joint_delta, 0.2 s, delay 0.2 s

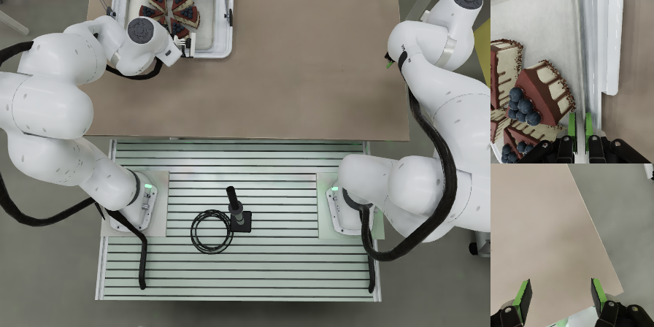R joints -10 -30 -6 -149 -3 120 16, 366 -509 142, 0 0 -100, -46 -89 0, 74. L joints -39 -3 27 -149 37 170 45, 506 272 25, 41 0 -91, -91 0 -41, 14. Camera -168 -22 1148, 21 1 -98, 2 -100 0

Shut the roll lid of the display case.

R500500500500500500500499 L478368494496454359552506
